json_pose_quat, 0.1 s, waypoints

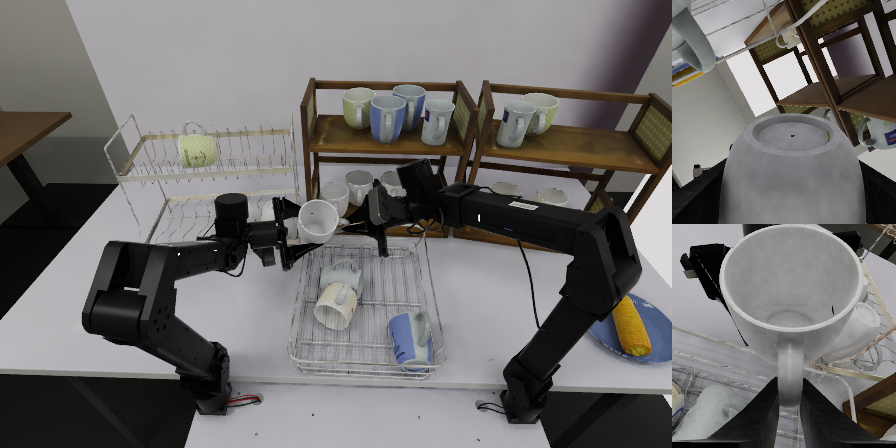R 277 39 192, 15 88 -45, 91 5 41, 13. L 280 112 178, 29 -95 -11, 88 22 43, 75. Camera -322 50 704, 76 2 -65, 2 -100 0
{"right": {"position": [0.277, 0.039, 0.192], "rotation": [0.234, -0.504, -0.685, -0.470], "gripper": 0.013}, "left": {"position": [0.280, 0.112, 0.178], "rotation": [0.612, 0.565, 0.483, -0.269], "gripper": 0.075}}

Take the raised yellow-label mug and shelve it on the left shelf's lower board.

{"right": {"rotation": [0.233, -0.507, -0.684, -0.470], "gripper": 0.000}, "left": {"position": [0.281, 0.113, 0.178], "rotation": [0.610, 0.565, 0.485, -0.271], "gripper": 0.040}}
